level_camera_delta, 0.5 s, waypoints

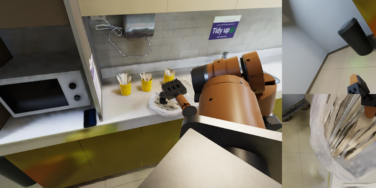R 186 642 756, 5 100 8, -41 10 -90, 55, tips -97 -74 149, -106 -128 155, -92 -151 129, -37 -90 43, -19 -109 34. L -735 930 -44, -83 41 39, 45 8 89, 151, tips -95 46 167, -183 208 116, -160 232 110, -37 90 43, -18 109 35. Base. Head -45 38. Camera 687, -1 61 79, 100 1 0

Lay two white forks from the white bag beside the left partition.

R500509500500500500498t500500500i500501500m499502493r500500501l500500500 L500500500500500500500t501500500i500500500m500500500r500500500l500500500 B500500500 E500500
